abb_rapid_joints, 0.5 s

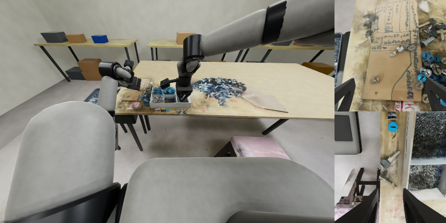R joints -106 25 -92 -95 46 49 -50, 467 -23 109, 7 1 -100, 100 2 7, 31. L joints -17 23 10 -127 39 90 19, 595 279 116, 74 11 -66, -3 -98 -20, 89. Torso joints 560. Base. Camera 64 58 418, 70 -1 -71, -1 -100 0
T_ROB_R: MoveAbsJ [-106.5,24.8,-91.8,-94.7,45.9,48.8,-50.3], vmax, fine, tool0;
T_ROB_R: g_MoveTo 30.5;
T_ROB_L: MoveAbsJ [-17.3,23.3,9.6,-126.7,39.4,89.5,19.4], vmax, fine, tool0;
T_ROB_L: g_MoveTo 89.2;
Set_torso [560.4];
Set_base [0.0,0.0,0.0];

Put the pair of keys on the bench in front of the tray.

T_ROB_R: MoveAbsJ [-105.7,25.3,-91.4,-95.3,45.3,49.5,-50.6], vmax, fine, tool0;
T_ROB_R: g_MoveTo 30.0;
Set_base [-0.1,0.0,0.0];
